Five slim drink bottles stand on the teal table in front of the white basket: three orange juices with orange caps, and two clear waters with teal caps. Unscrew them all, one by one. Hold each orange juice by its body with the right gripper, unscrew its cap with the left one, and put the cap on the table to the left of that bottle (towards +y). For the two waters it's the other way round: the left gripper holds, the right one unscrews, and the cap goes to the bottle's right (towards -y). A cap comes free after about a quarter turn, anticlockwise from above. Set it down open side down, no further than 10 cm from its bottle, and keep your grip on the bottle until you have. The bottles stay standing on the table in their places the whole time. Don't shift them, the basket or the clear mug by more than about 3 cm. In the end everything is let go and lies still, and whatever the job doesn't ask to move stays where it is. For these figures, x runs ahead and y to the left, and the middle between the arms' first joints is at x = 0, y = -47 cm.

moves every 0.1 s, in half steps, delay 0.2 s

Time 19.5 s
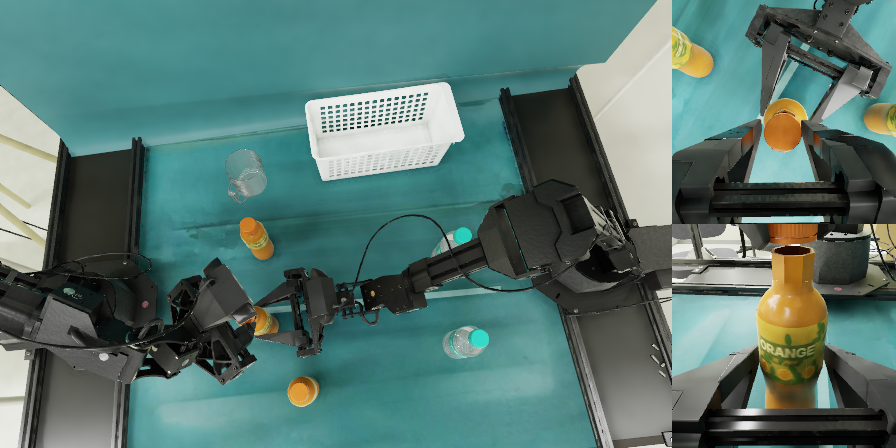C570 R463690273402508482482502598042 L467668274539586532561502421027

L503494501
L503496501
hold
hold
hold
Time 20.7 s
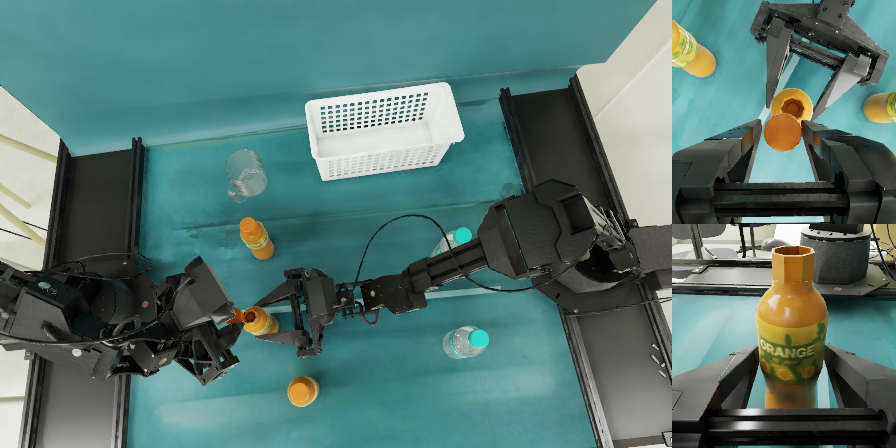C570 R463690273402508482482502598042 L462667273543585529556500417027

L458572498502514504490
L459578500502514504490
L465584499501516502490
L470590501502516504490
L472588501502516504490
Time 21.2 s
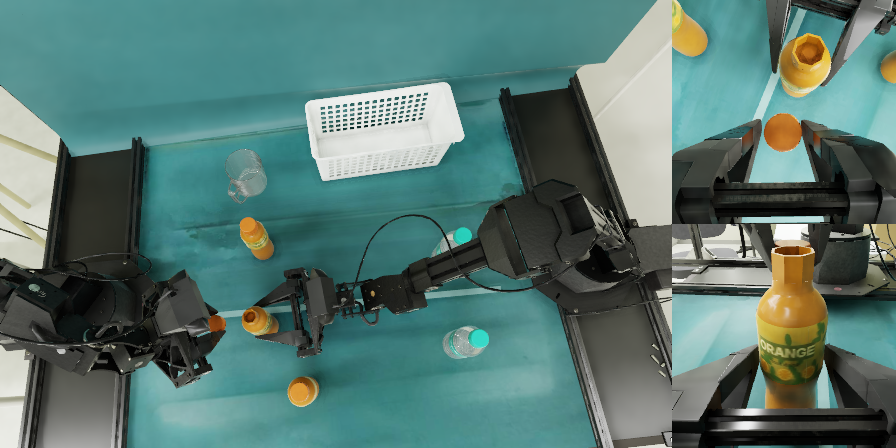C570 R463690273402508482482502598042 L453678272547585524546500411027

L477592503502516506490
L482588503502516506490
L484580504502514506490
L484560509502510506490
L485552510502506506490
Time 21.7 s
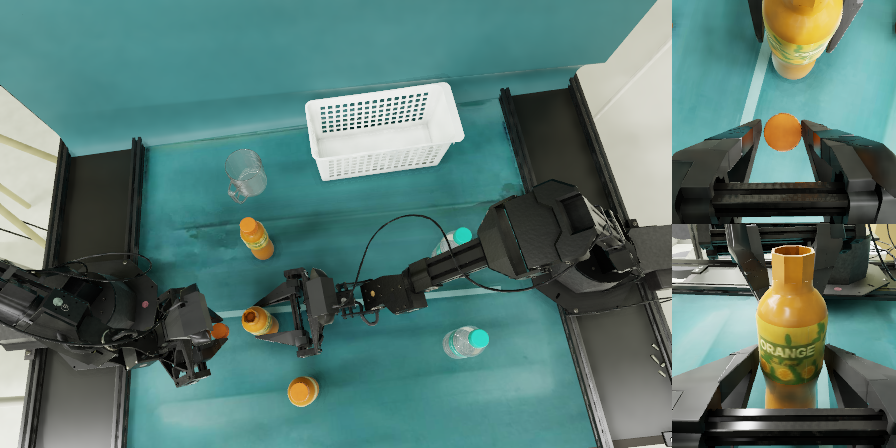C570 R463690273402508482482502598042 L451696270550585517534499406027

L485548510502504506490
L483546511503502507490
L481540512503502507490
L482534514503502507490
L482532514503500507490
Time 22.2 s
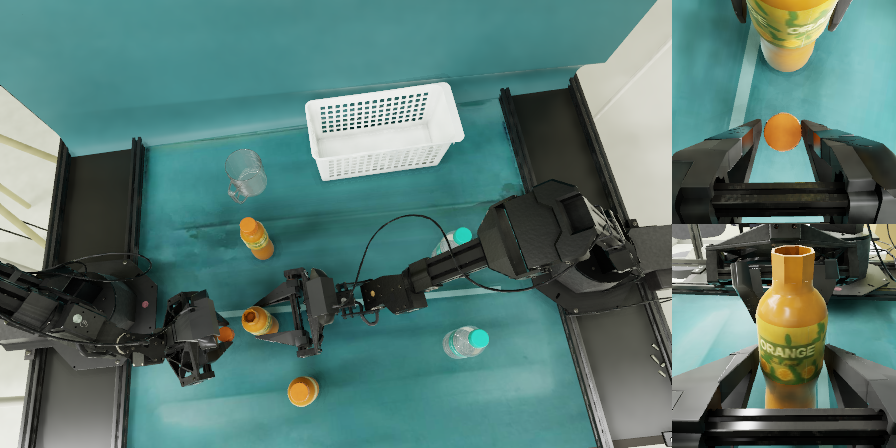C570 R463690273402508482482502598042 L451703270551585514529499404027

L482532514502498506490
L481530512502498506490
L482530514504498505490
L480524515505498507490
L479518513503498507490
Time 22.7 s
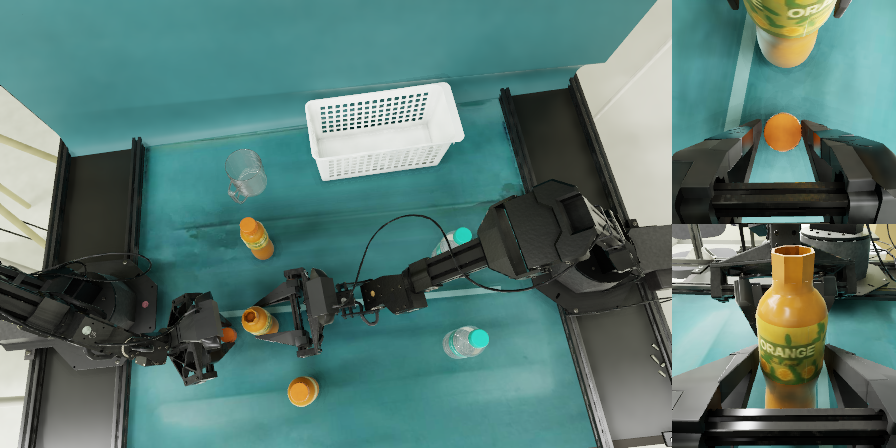C570 R463690273402508482482502598042 L451707270551585514529498404027

L481514512502498506490
L481514512502498506490
L481514512502496506490
L480514515503496507490
L485510510502496504490
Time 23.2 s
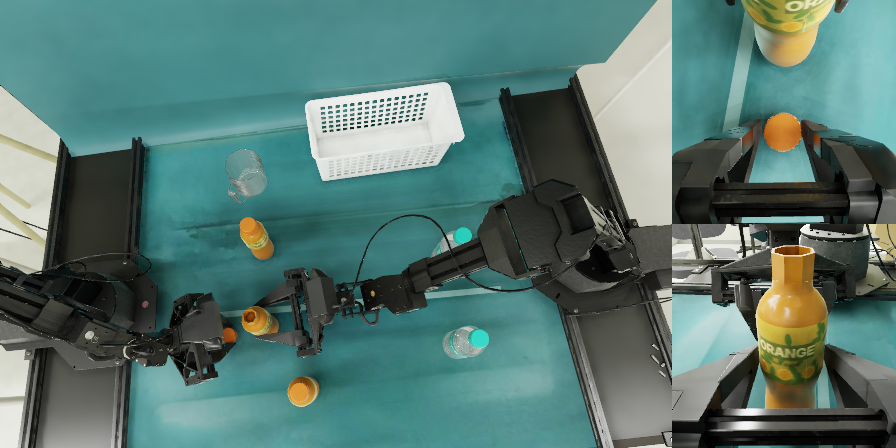C570 R463690273402508482482502598042 L450708270550585514528499404027

L490506506501498502520
L496504506501498502520
L499502503501500502516
hold
hold
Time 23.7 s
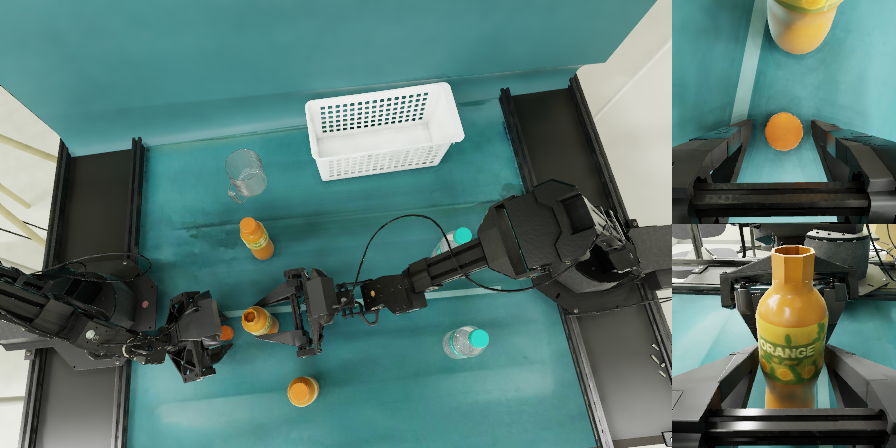C570 R463690273402508482482502598042 L448709271548586516530501405045

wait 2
R500500500500500500514
R500500500500500500514
R500500500502500499512
R496492500
R497492499
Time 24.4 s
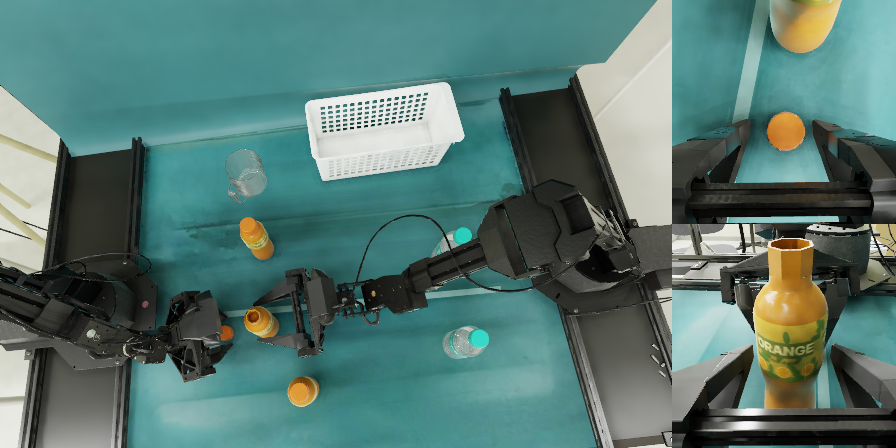C570 R463691273402510482482502598054 L448710271548586515530501404045

R497490499
R496490500
R497490499
R497492499
R497492499
R497492499
R497492499
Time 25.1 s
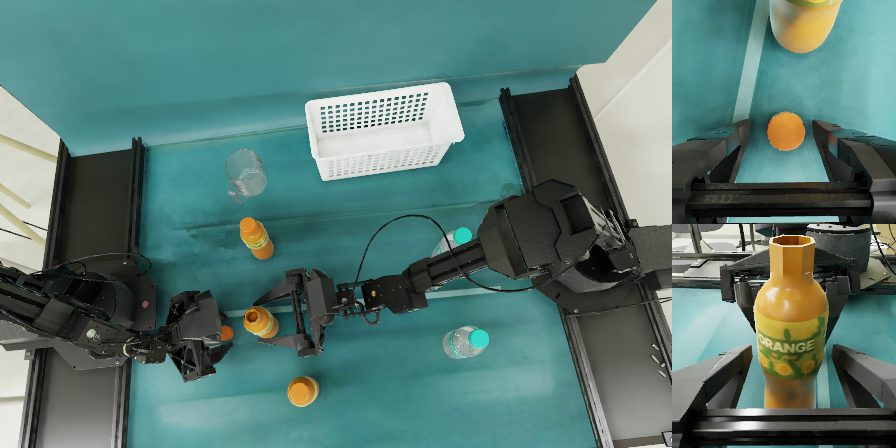C570 R463691273402510482482502598055 L448710271548586516530501404045

R497492499
R500494500
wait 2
R507498501 L499494498
R514498503 L497488499
R530494505 L497478497
R542488507 L498468494
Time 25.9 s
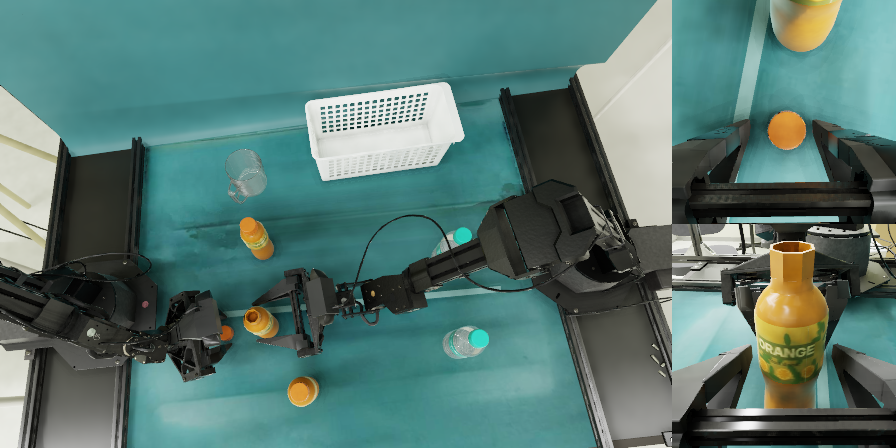C570 R464691273402510482482502598055 L448709272547587516529502404045

R555482512 L496452491
R566480514 L494440490
R571480510498498501500 L502430478495504498511
R573482505500496500500 L509424468494512500511
R553490502 L509444470494510500506
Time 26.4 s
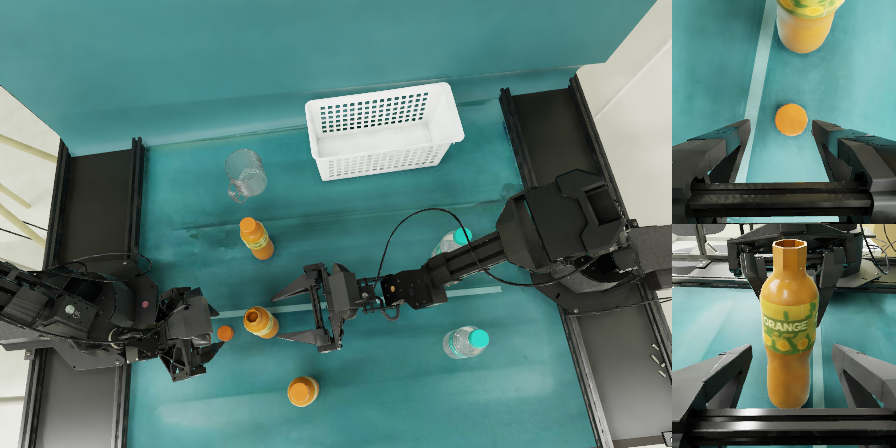C570 R475688276402509482482502598055 L446699271547587516527503404049

R541494494499494498500 L516446461494514500500
R538500487498490496500 L525442449494524500500
R534500484498490496500 L529442449494524500500
R531502481499490498500 L530444447494526500500
R530504477499488498500 L535440443496532500500
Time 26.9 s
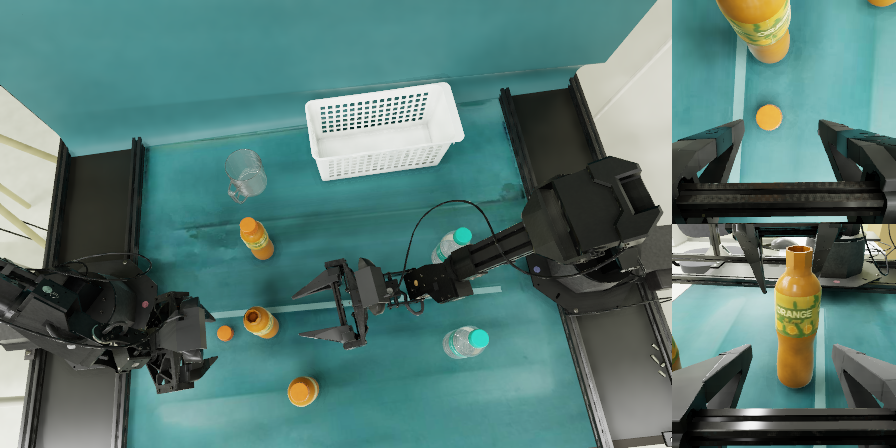C570 R483685275403509478478502597055 L449688264546588508513502401055

R523504478499490498500 L532450450495526498500
R523504476499488498500 L538450454496526500500
R525506472500486496500 L545446451496532502500
R521506476500490496500 L540458464496522500500
R523506476498490496500 L546458470495524498500
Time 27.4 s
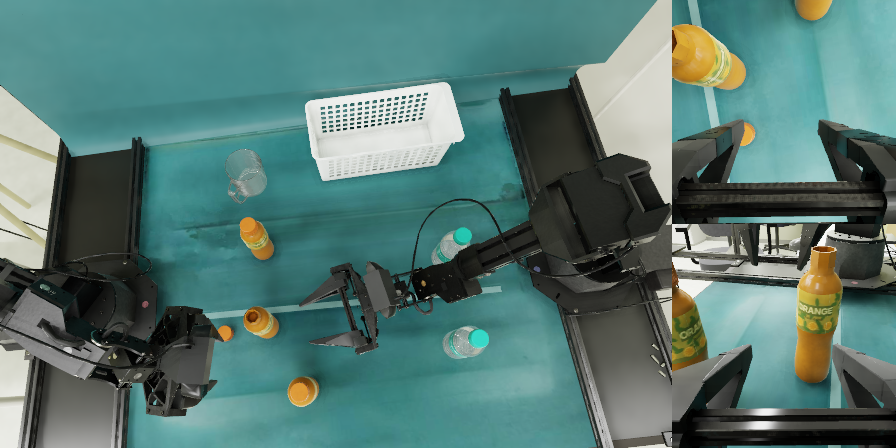C570 R487685271405509470470501595055 L455678254544590496488502401055

R525506472498488496500 L557454470497532497500
R530508468500484496500 L568450477497536497500
R531506466501484497500 L572450480495538498500
R532506467499484498500 L570454487494538496500
R532506467498484496500 L570456491491536495500
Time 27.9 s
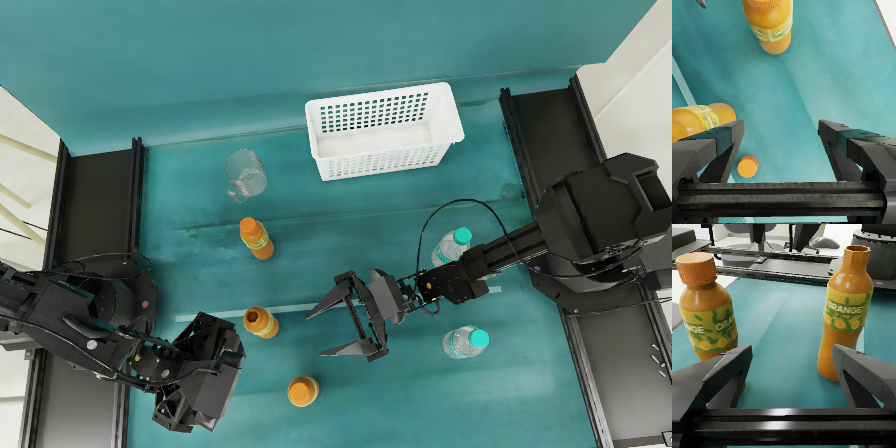C570 R490685266408509463463501593055 L464672249541590486464502407055

R533508469498484496500 L563458496491534493500
R532506472500486496500 L555462497491532493500
R527508476500490496500 L542470498493522494500
R524508479500490496500 L536474498493518494500
R523510482500492496500 L532474498494520491500
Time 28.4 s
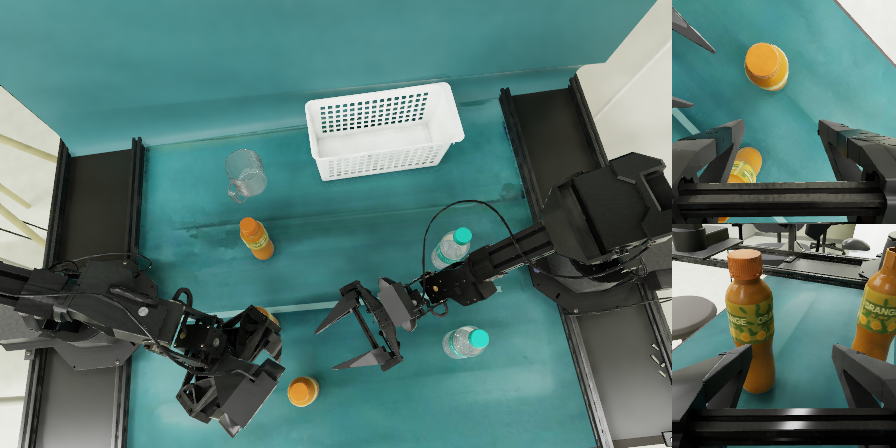C570 R495684259412509453453501588055 L476666249535590472437501422055

R523508482498492496500 L530474501494518491500
R522508485498492496500 L529474501494514491500
R517510489498494496500 L522478500495508493500
R518508491498496496500 L521478498495508493500
R519510488498494496500 L523476499494512491500
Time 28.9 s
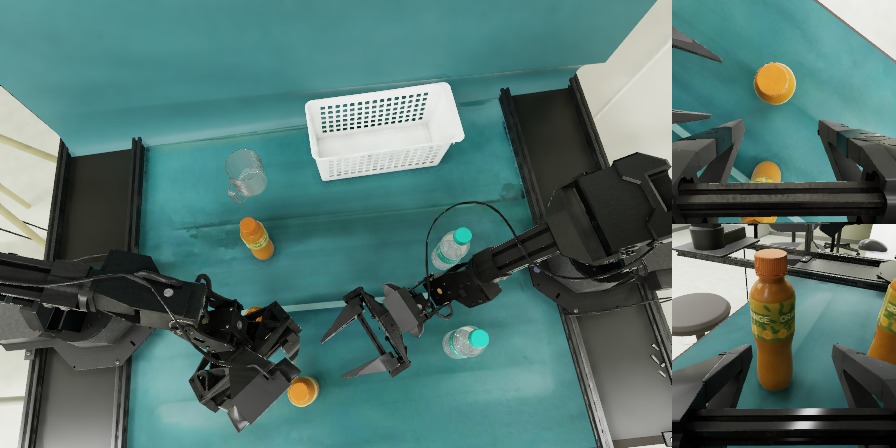C570 R498684257415509449449501586055 L479665250532588466427501431055

R521510487500494496500 L526476500494514491500
R519508488500494496500 L522478502495510493500
R514508492500496496500 L515480500495504493500
R511512495 L512482497496500495500
R510512498 L512482497498498494500
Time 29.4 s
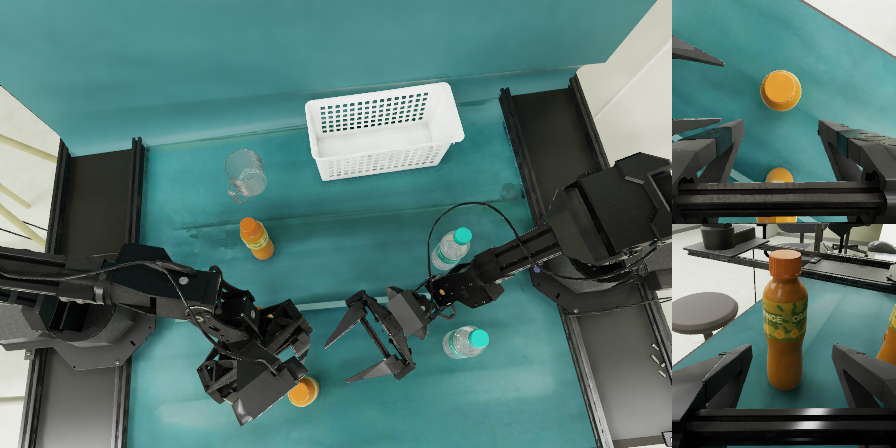C570 R499684255416509446446501584055 L482664250530587462421501439055

R510512498 L510482498498498494500
R510512498 L510482498498498494500
R507508497 L507486497
R506506498 L504488498
R502504499 L502492499
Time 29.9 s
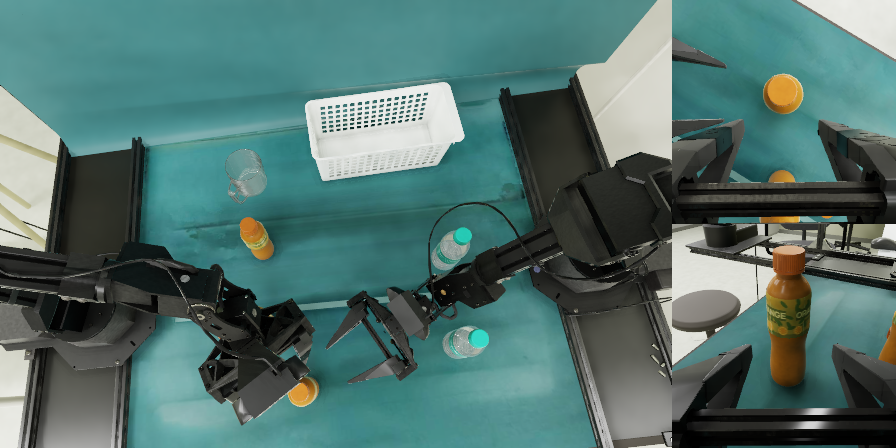C570 R500684254417510446446502584055 L483662250531587461421501439055

R500502500 L502494499
L500494500
L500496500
hold
hold
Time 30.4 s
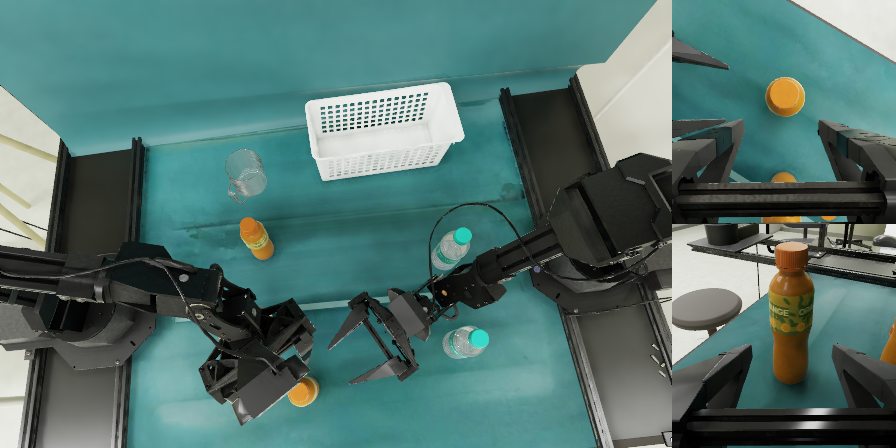C570 R501685254417511445445502584055 L483662250532586461421502439055

hold
R487506490498500501500 L504510494498500501491
R472512479497502503500 L508522488499500503491
R452520468 L512538482499502503494
R444524464 L512548478
R455520473 L507544480
R460518477 L503542481
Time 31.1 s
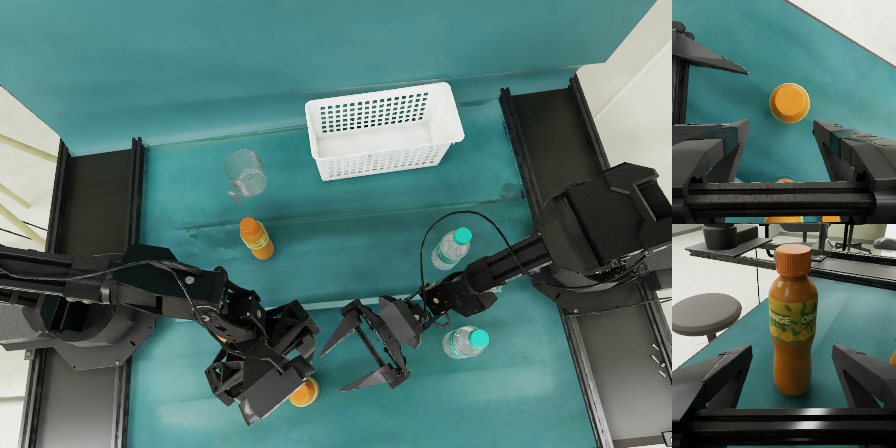C570 R495686250417509446446503584055 L486664248534585460422502438046

R463514478 L500542483502502506500
R466514481 L498542486502502506500
R472512483 L497538486502502506500
R480510489 L492534490502502506500
R483508490 L492530490500502506500
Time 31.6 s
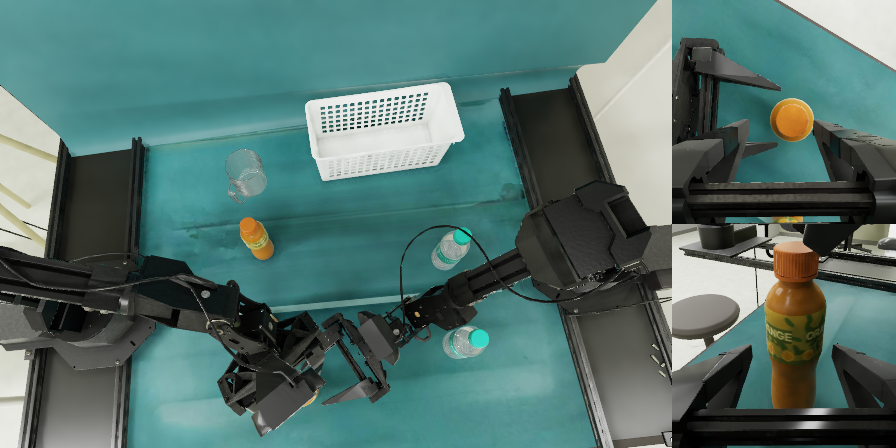C570 R489689246416509446446502584055 L488668246535585460422503438046

R481506490 L493530492500502506500
R481506490 L492532490500502506500
R481506490 L493532492502504506500
R483506490 L493530492502504506500
R487508495 L491528493502504506500
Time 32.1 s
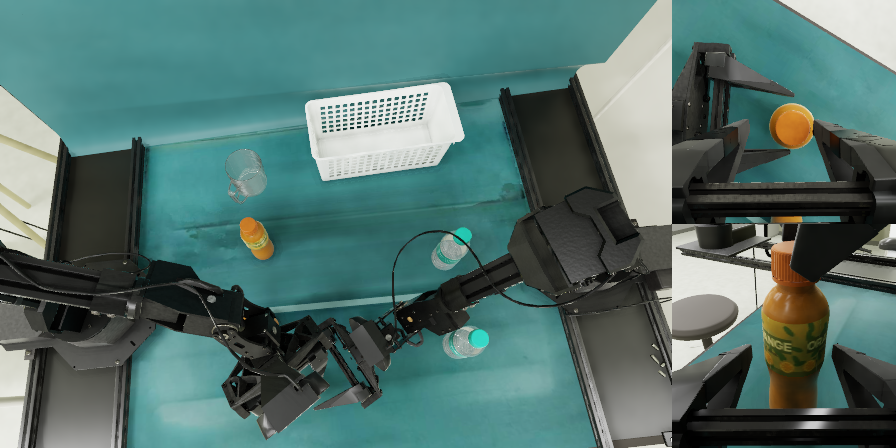C570 R486689244416509446446502584055 L489670245535585460422502437046

R489506500 L491524493502502506500
R492502501 L490522496502502506500
R492502501 L490520496502504506500
R493504503 L490520496502502506500
R493502503 L490520496
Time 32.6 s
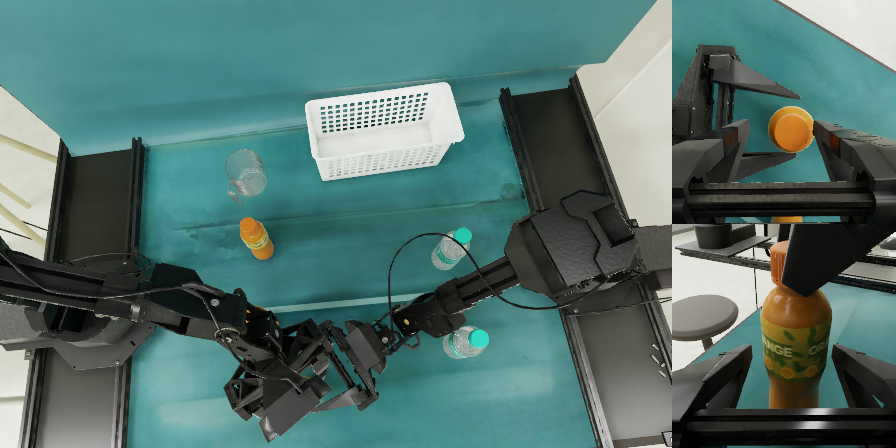C570 R485690243416509446446502584055 L489671244534585460422502438046

R493502503500500500460 L490516497
R494502502500500500460 L493512499
R496504502500500500460 L498506501
R497504503500502500460
R499504503500502500460
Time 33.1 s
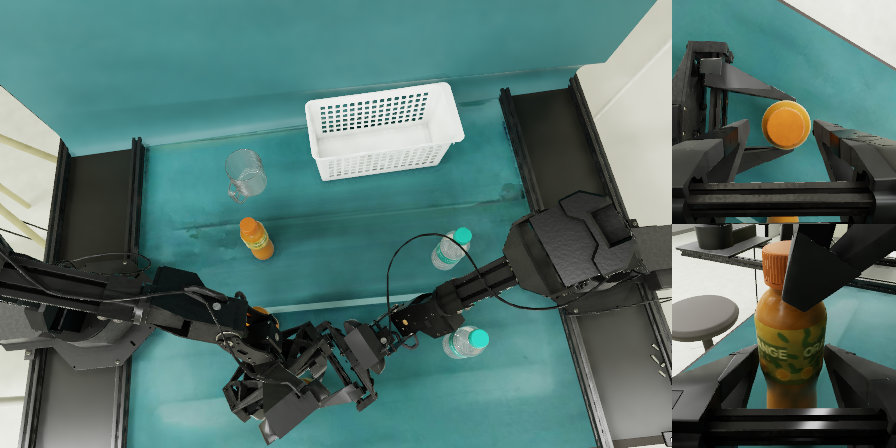C570 R484690243417509446445502584042 L488674243532586461421501439046

hold
hold
hold
hold
hold
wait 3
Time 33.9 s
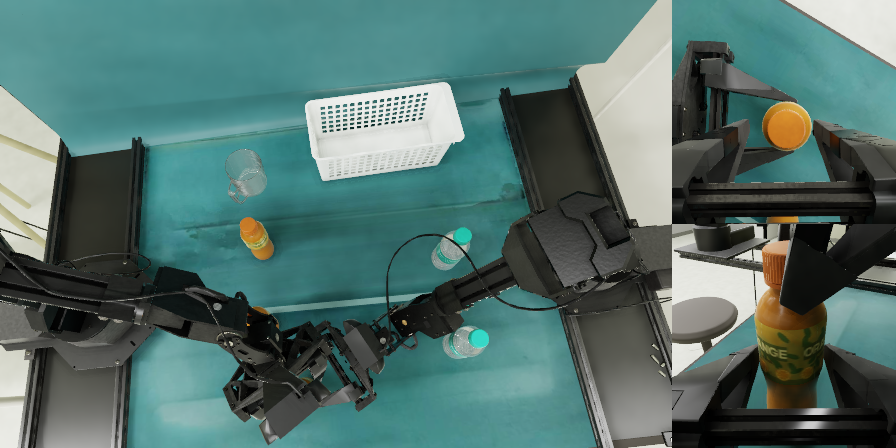C570 R484690243416508446446503584042 L488674243532586461421501439046

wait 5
R500500500500500500514 L500498500500502500510
R502500499500498500514 L500500500498500501510
R500500500500500500512 L500500500499500498506
R500494500
R499494503
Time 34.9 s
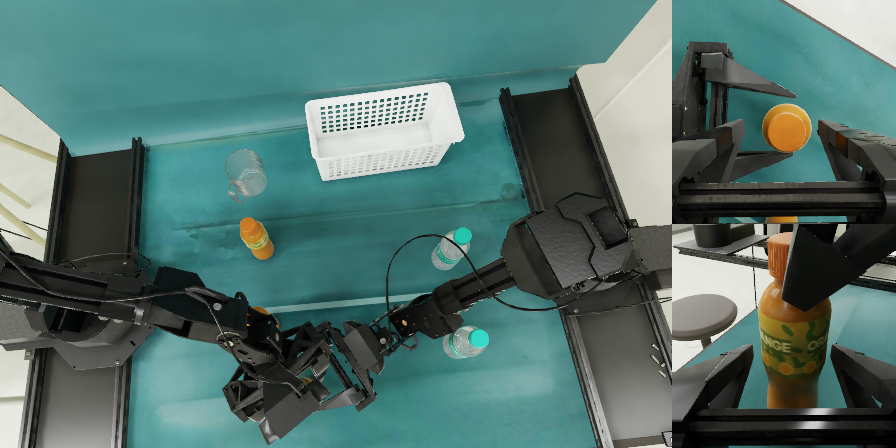C570 R484691243416509446446502584054 L488674243531586460421501439055

R500494500
R500494500
R515492509 L498488505
R529490518 L494478511
R543478532 L490462519
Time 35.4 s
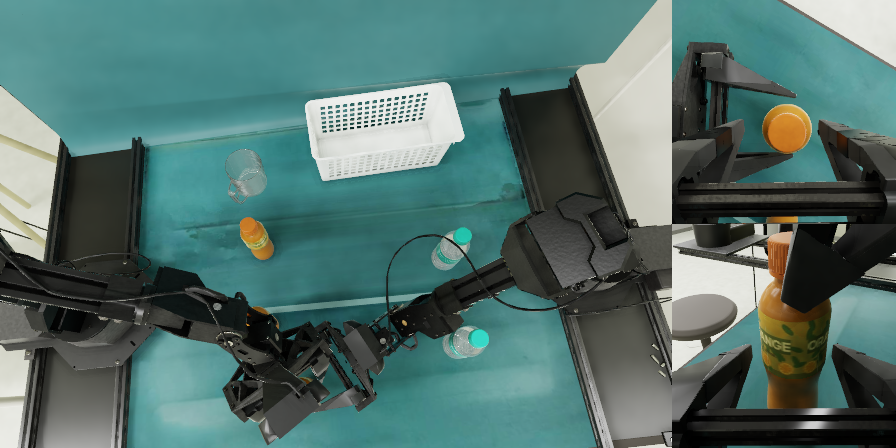C570 R484691243416509446446502584055 L488674243532586460421501439055

R547468537 L488454522
R539468532 L493456520
R535472527 L496460517
R533474523 L499462513
R528474521 L502462514
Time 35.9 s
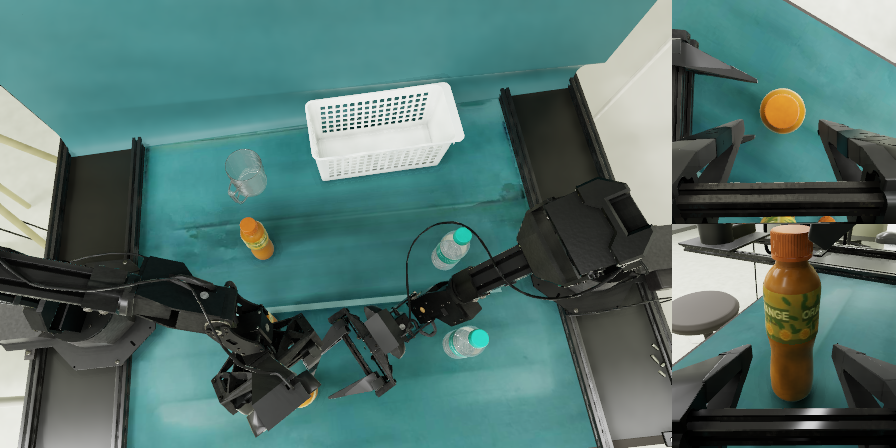C570 R493690249416510446446503584055 L484669246530587460420500440055

R523478519 L503464512
R519482516 L505468511
R518482512 L506472509
R514482514 L506472509
R513484512 L506472509
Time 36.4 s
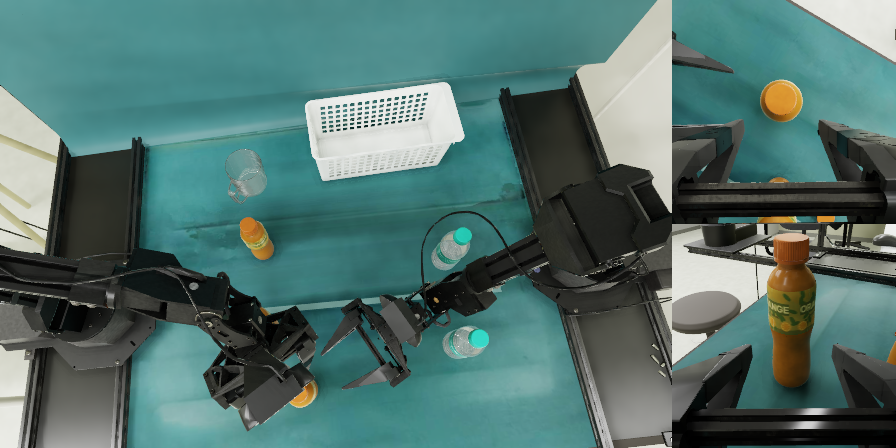C570 R498687252416509446446503584055 L483666248530587460420500440055

R515486511 L506470509
R513486510 L506474509
R507490508 L507478506
R502490506 L509482505
R502492504 L508482503
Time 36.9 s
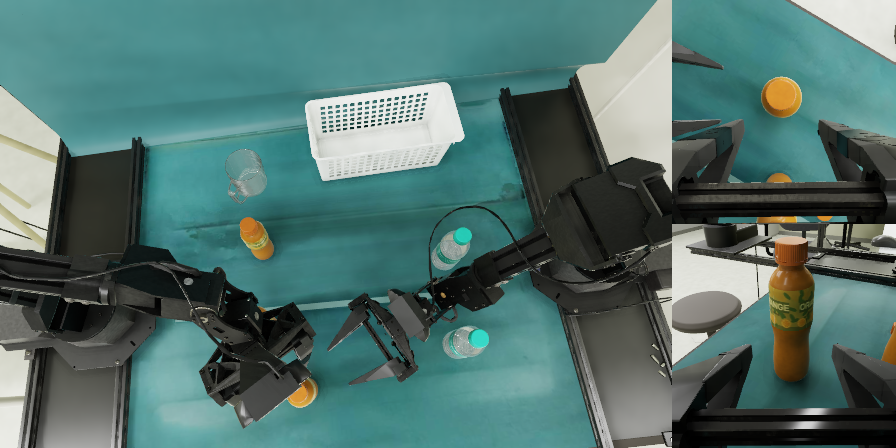C570 R501686254416509446446503584055 L483664249530587460420500440055

R502492504 L509482505
R502492504 L506486504
R502494504 L503492503
R501496502 L503496501
hold
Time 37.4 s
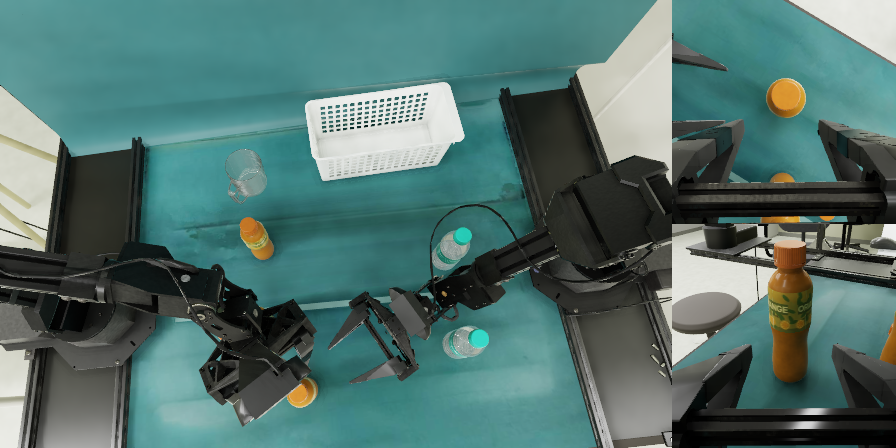C570 R501685254416509446446503584055 L483662249532586460421501439055

hold
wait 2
R485506489 L501512493501500502490
R471512477 L504524488499500503490
R453520463 L507538480499502503494
R447530455 L507548475
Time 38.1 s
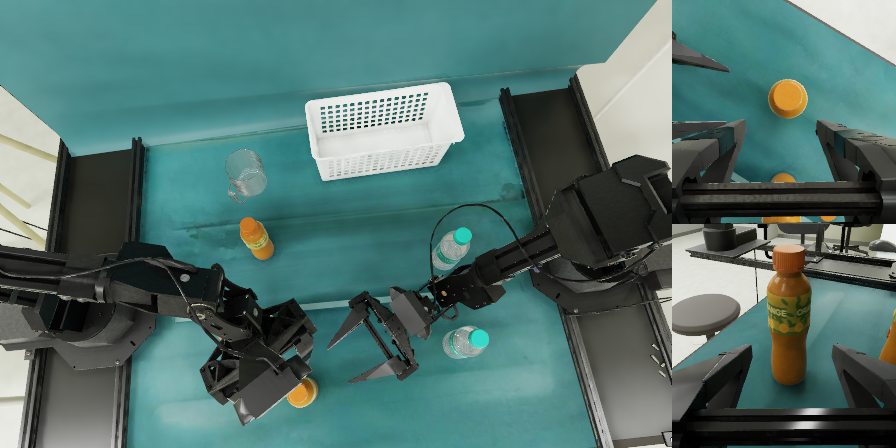C570 R499684254416507447447502585055 L484661250533586461422502438047

R458526461 L501546476
R462524466 L498546479
R466520469 L497544482
R468520470 L498542484
R475518471 L496536484
